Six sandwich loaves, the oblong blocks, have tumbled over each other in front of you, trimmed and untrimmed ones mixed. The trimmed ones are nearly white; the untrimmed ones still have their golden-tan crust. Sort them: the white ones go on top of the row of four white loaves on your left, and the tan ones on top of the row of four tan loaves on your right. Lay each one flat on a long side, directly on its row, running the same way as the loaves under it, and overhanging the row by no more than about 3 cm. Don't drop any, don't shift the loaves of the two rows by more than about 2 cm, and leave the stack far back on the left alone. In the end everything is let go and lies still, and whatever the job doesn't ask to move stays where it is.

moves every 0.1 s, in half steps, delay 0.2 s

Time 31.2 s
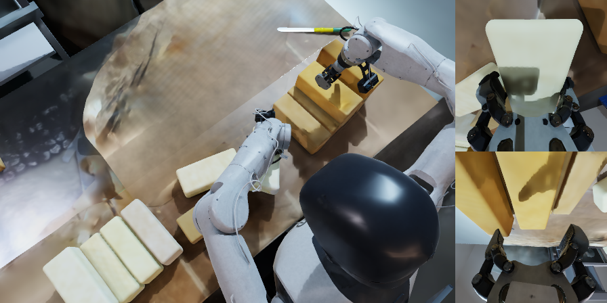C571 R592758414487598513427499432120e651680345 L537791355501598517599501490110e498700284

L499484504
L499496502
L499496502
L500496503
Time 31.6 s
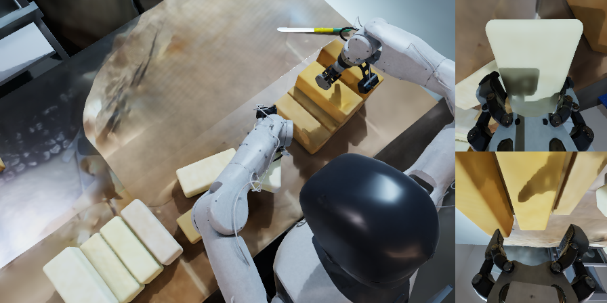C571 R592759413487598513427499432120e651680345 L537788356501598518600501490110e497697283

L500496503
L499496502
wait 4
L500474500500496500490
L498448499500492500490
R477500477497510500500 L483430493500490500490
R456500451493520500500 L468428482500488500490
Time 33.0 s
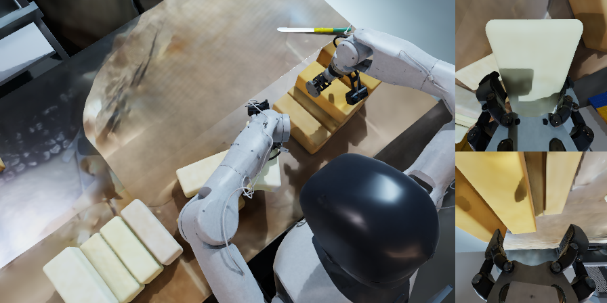C571 R577759397489599507412493453120e645676346 L525768348498598518600501506110e485685272

R408506398486534500500 L393478426500484500490
R407510399486534500500 L390482424499482502490
R407516399486534502500e438490515 L390488424499480502490
R406520398486534502500e416462494 L388492423502482501490
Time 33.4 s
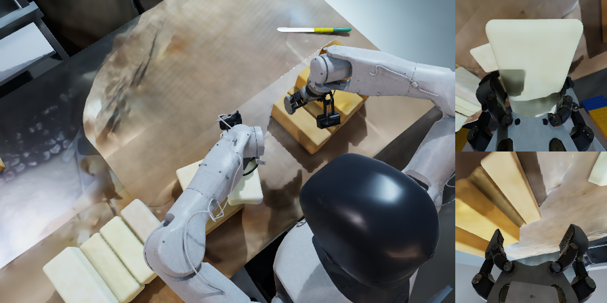C571 R558760377488599500402489482120e635673347 L503763333496598518598501518110e470681255

R412522400487536498500 L388496423502482501490
R408524398487540498500e388452471 L388498423500482500490
R403528389484542498500e373448454 L388500423499482502490
R398530388484546498500e364452440 L388500423499480502490
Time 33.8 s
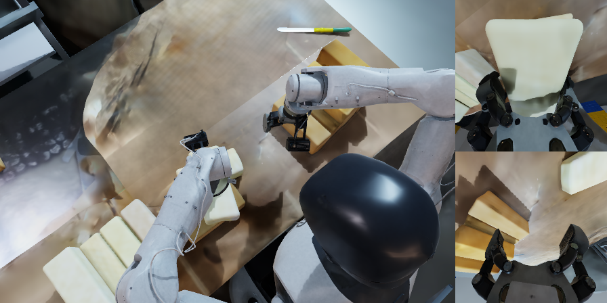C571 R543763360486599493401486505120e620668345 L483762319494598518596501529110e460680237

R398532388485548497500e364464432 L391502422500480500490e475526401
R399534391487546498500e371480433 L388502423500480500490e480532404
R401536395487542498500e385498440 L391506422501482498490
R409538403488538499500 L390506424500482500490
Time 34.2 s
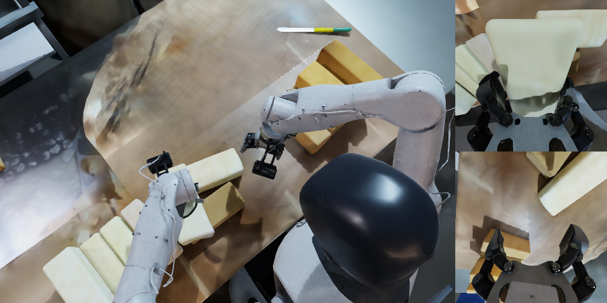C571 R523769338482597486408489539120e598662336 L460762304490598517591502542110e456684218

R411540407488538499500 L390510424500480500490
R413544406488536499500e423540480 L390514424500480500490
R415544410489534502500e436552501 L389518421500480500490
R420542406484534501500 L388522423500480500490
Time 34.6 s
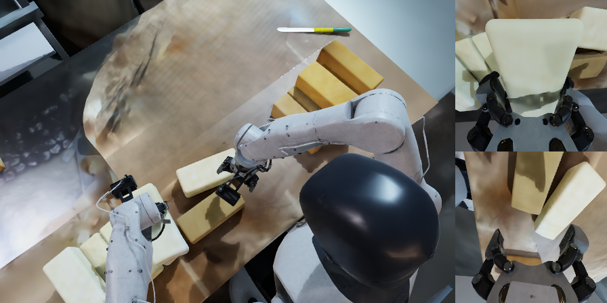C571 R504777318478596484424494565120e579665326 L438764288488598516585502552110e455689203

R432536420487528501500 L400522431500480500490
R443530435492522501500e460554511 L410520436500482500490
R468516465494512501500e484542526 L428518446500486500490
R490504480494502501500 L439518454498488499490
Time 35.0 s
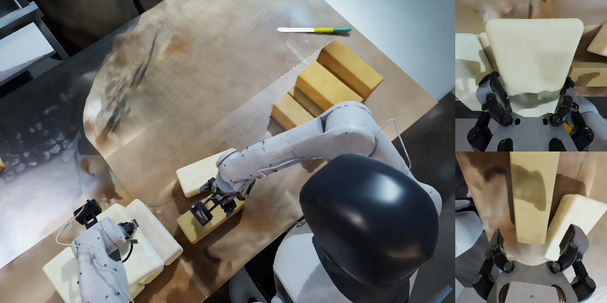C571 R490784303473595482441498580120e568674326 L417767275486598515578501563110e455694195

R494498501 L469512475
R496498502 L490506490
L501504498
L501504498
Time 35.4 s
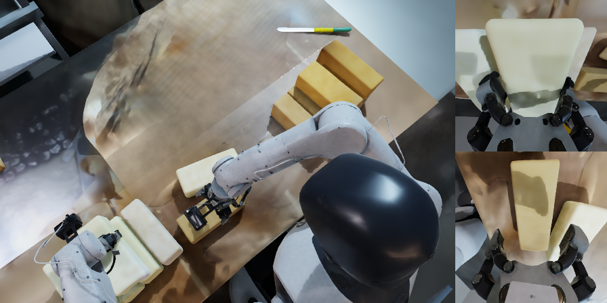C571 R489785301473594480441500581120e567678328 L409769269486598514575501567110e456695193

L501504498
L501504498
hold
hold
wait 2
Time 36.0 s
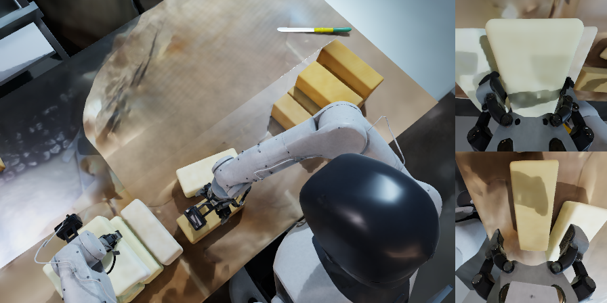C571 R489785301473594480441500581120e566679328 L410769269486598514575501567110e455696193

R489516492 L500512497
R476532485497502500500 L500524497
R478546482e475554514 L501530496497502500490
R482550484e479560522 L502530497
R487546481 L501526498
R490540486 L501522498
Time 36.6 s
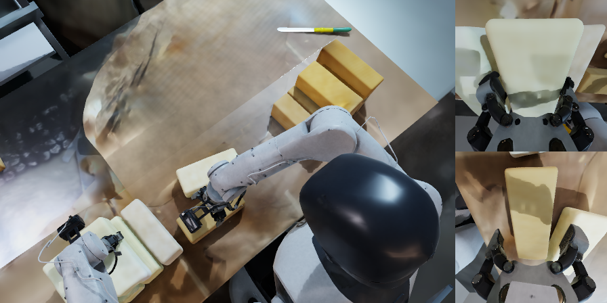C571 R484792298472594480442500582120e562685328 L410775269486598513575502566110e455696194

R491536491 L503512500498500499514
R493536493e493546517 L503504502500500500511
R493532493e497548522 L504482501500500500509
R495528487 L504462498
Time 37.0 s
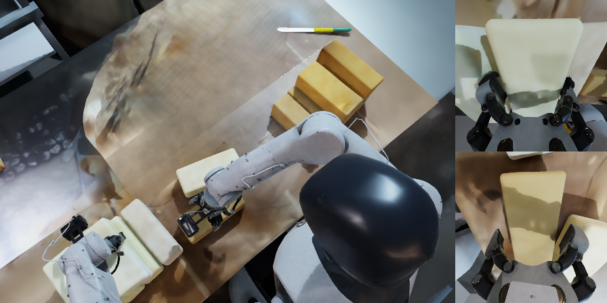C571 R481800297472594481442499581120e559693330 L410777269486598513575503566118e455696194

R496514495497500500460 L500438500
R501504498500500500460 L499424502
R503496502502500501460e509512519 L498422503
R505494503500500500460e511516523 L497424500
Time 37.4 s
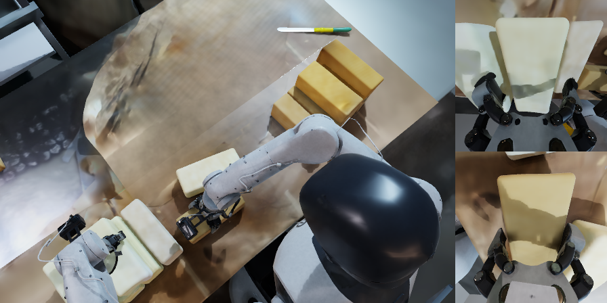C571 R481803295472594479442501581110e559699332 L411767268487598512575502566120e456695193

R503482500498502499460 L497456500
R498470496 L496484502
R497452498 Le503484502
R497444500e517486517 Le503482502
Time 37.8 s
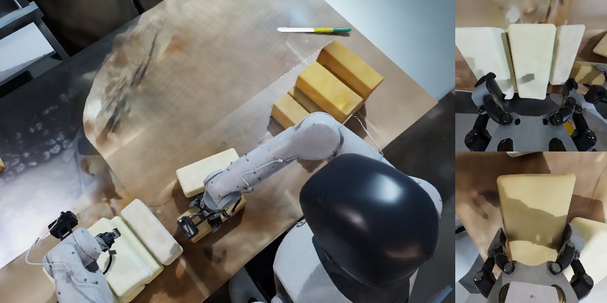C571 R482800295473594480442501582110e561699335 L411757268486598513575502566120e457693193

R497440500e519488518 L497498498
R497442498
R497464498
R497486500
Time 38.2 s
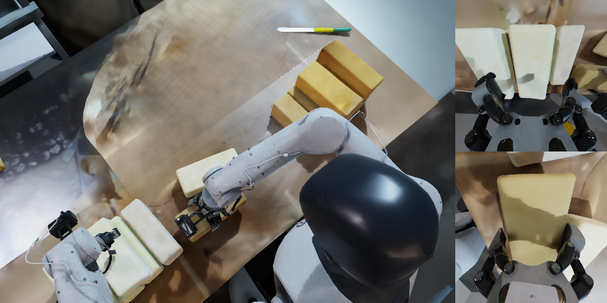C571 R481789295472594480442501582110e563696336 L411757268486598513575503566120e457691193

hold
hold
hold
hold
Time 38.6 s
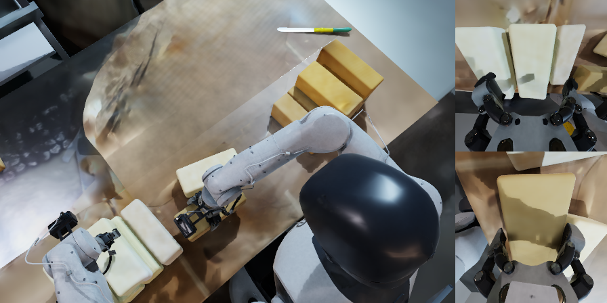C571 R481788295472594480442500582110e564695337 L411757268486598512575502566120e457691193

hold
R505478506500508500490
R512460514500514500490
R524448532500522503490 L522500518497514500500
R536450546500526500490 L540500536494526501500
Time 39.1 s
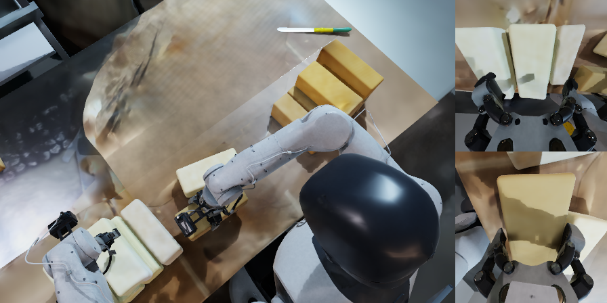C571 R483783297471594482449501586110e568691339 L411757269486598512576503565120e457690194

R554450566500530500490 L563502557492540501500
R562450579500534503490e587476554 L574502568489548502500e500458554
R574458589502536501490e597484557 L583506574486554502500e501454567
R579468589500536500490 L581510572485556504500
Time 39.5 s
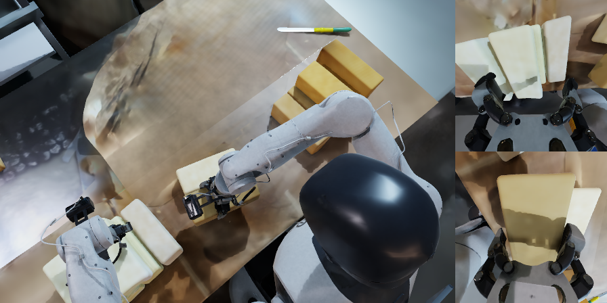C571 R493775309468594489467500595110e580686346 L422757279488599511590506543120e457686201

R581474592497536500490 L584518575486556502500
R581478597499536502490 L584522575487556501500
R582484598500538500490 L584528575487556501500
R584486596500538500490e606516524 L584532575488556503500
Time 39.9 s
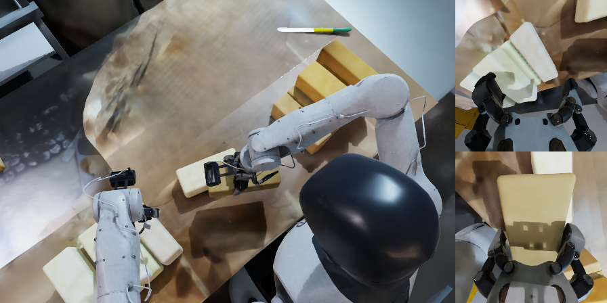C571 R511769331465594498497501600110e604684355 L441760296490599505599510497120e458679219

R582488598500536500490e605524518 L583534574488556503500
R582490595500536500490 L583532574487556501500
R584492596500538500490 L581536575486556502500
R584494596500538500490 L580540574488556503500e539510604
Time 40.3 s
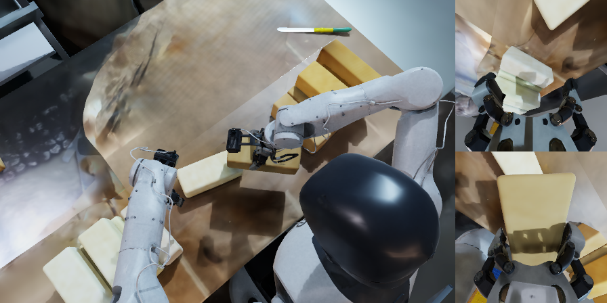C571 R529767351467594507524501597110e624687358 L457766311489599501589510456120e462678239

R584498599500538500490 L581546572487556501500
R582502598500538500490e582544492 L575550571486554502500
R582506598502538501490e576550490 L574552568489552502500
R582512595499538502490 L572552564490550500500
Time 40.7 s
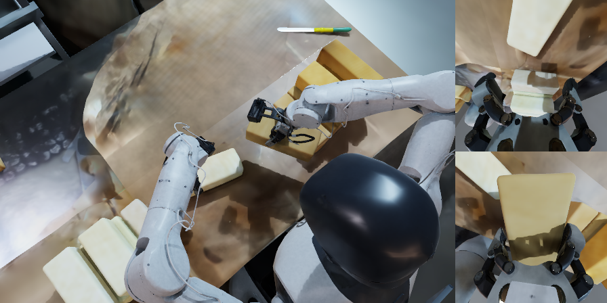C571 R544766369470594515546500589110e639691356 L470774324487599497568506427120e469681256

R576514586499534502490 L560544553490542500500
R566512579500530500490 L550538543492534501500
R552510564500524500490 L527522524497518500500
R544508556500522500490 L511508508
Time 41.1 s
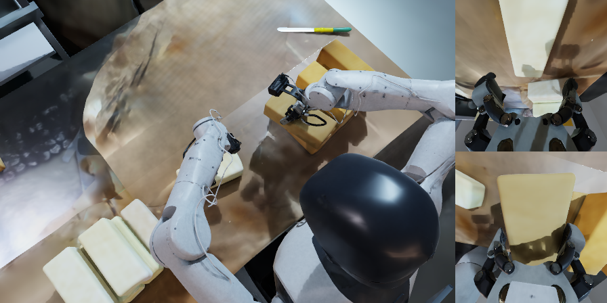C571 R560770388475594522567501574110e651699354 L483783336484599494540501408120e478689269

R525504530500512500490
R509500511e506510499
hold
hold
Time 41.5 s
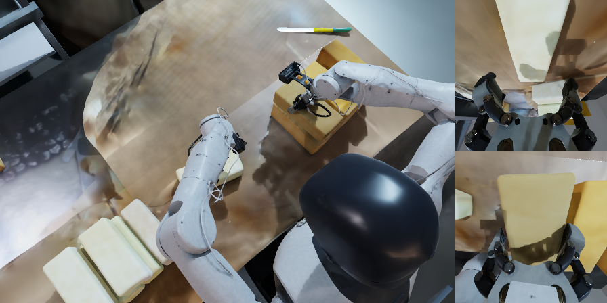C571 R565770394476594524573501569110e653701353 L483783337484599495539501408120e479690271

hold
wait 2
R500512500 L495520497
R500522497500502500490 L491540496
R501530496 L490552493500500497500
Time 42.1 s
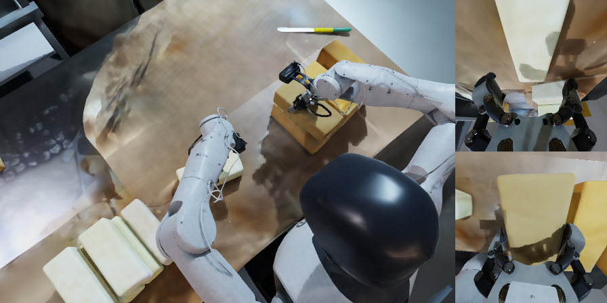C571 R565771394476594524572501569110e653702353 L483785337484599495538502408120e479692272

R500530493 L490554493
R502526494 L490548493
R502522497 L495542494
R500514497498502499514 L493536495
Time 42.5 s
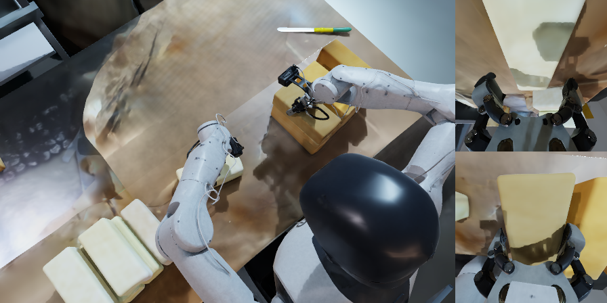C571 R565776393476594524573501568110e653703354 L481795336485599495538501408120e477697272

R498506496498502499511 L496536495
R498482496500500500508 L496532495
R502464494 L498528496
R502440497 L498516499500500500460
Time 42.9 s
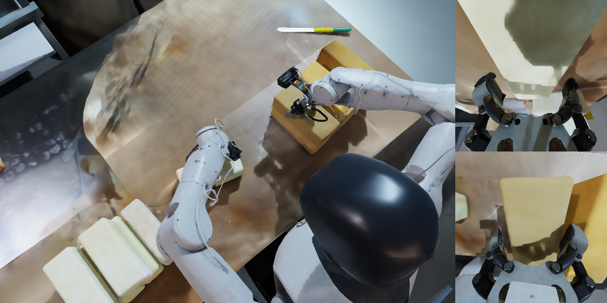C571 R565775393477594524574501568119e653702353 L480802335485599495538501408120e477701273

R502428497 L500506500500500500460
R501426498 L499498502500500500460
R501428498 L499496502500500500460
R500458500 L499484502500500500460
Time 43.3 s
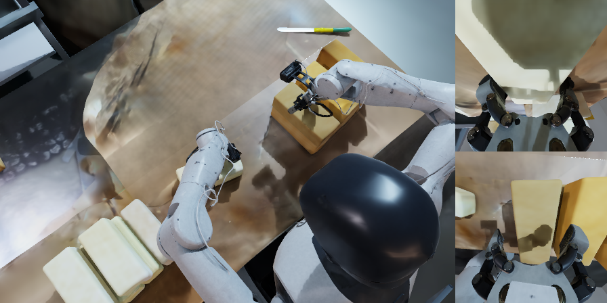C571 R565761392477594524574501568119e654700352 L480803335486599495538500407110e477702273

R499488502 L499470502
R501504498 L495452504
R502504497 L497444505
R502504497 L498440506
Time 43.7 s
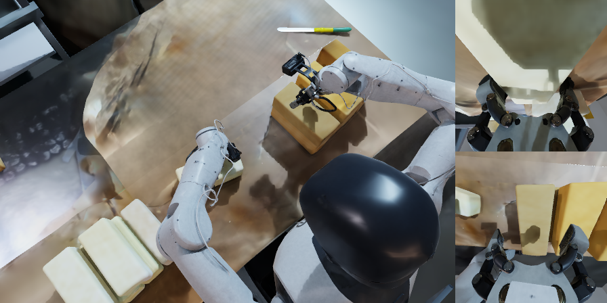C571 R565757392476594525574501568119e654698352 L480799334486599494538499407110e477699272

R501504498 L498440506
L498462506
L499484504
L499494502
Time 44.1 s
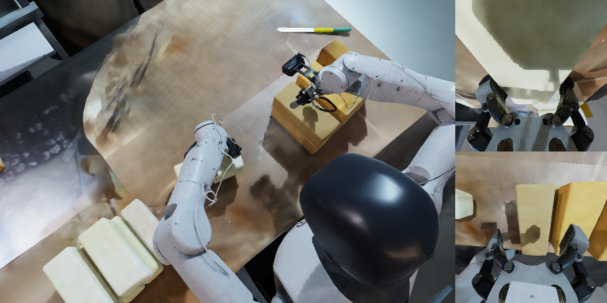C571 R565757392476594524574501568119e654698352 L480789335486599494538500407110e477694271

L499494502
L498494503
L499494504
L500496503
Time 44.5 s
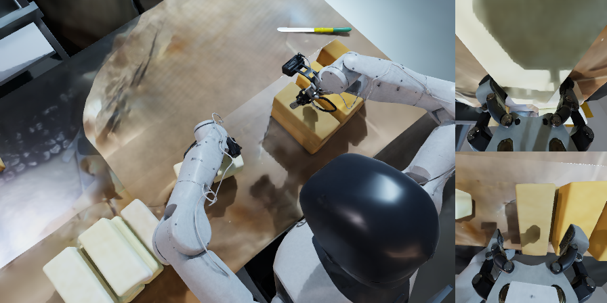C571 R565758392476594524574501568119e654698352 L480789335486599494538500407110e477693270

hold
hold
hold
hold
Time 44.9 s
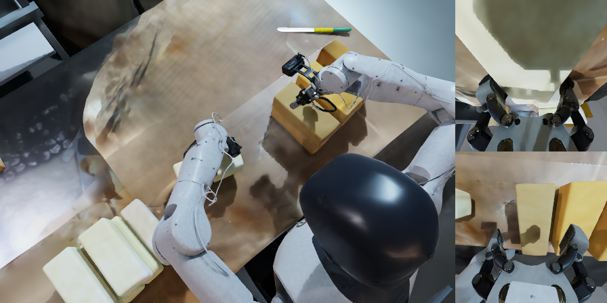C571 R565758392477594524574501568119e654698352 L480788335486599495538500407110e477692270

L500484497499488502490
L498470496499476502490
L487460491502468501490
L478456482502462501490
L469452468500454503490
L465450460500450503490
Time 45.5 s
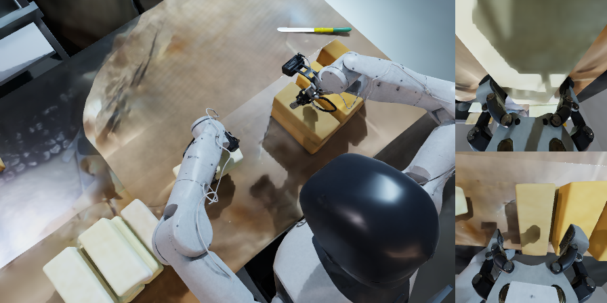C571 R565758392477594524574501568119e654698352 L479781332488599491558500419110e476688268

L459456451499448502490
L453464445499446502490e484456457
L451472438499446502490e485456452
L446472437500448503490
